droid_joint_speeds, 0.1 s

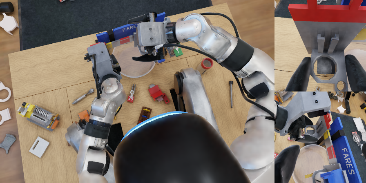R joints -62 -53 30 0 27 26 44, 359 -60 427, 42 70 -58, 90 -26 35, 85. L joints -51 19 -32 14 -52 32 44, 390 39 291, 80 -3 -59, -4 -100 1, 49. Camera 118 34 942, 21 -9 -97, -38 -92 0

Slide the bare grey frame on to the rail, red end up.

[0.00, 0.00, 0.00, 0.00, 0.00, 0.00, 0.00, 0.00, -0.02, -0.08, -0.04, 0.05, 0.03, -0.03, 0.03, 0.92]
